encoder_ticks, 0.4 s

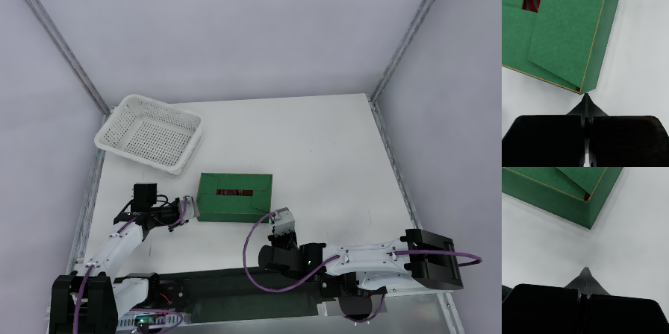R joints 80 72 31 -21 46 53, 145 -84 55, 76 20 -62, 24 -97 -2, 0. L joints -5 68 29 -22 47 67, 233 184 61, 26 -76 -59, -96 -18 -19, 0. Camera -85 13 959, 48 -3 -88, -6 -100 0
2954,2864,2403,1814,2573,2655,0,1989,2817,2382,1799,2587,2812,0

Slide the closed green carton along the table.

2951,2860,2405,1808,2618,2657,0,1922,2796,2375,1887,2551,2709,0
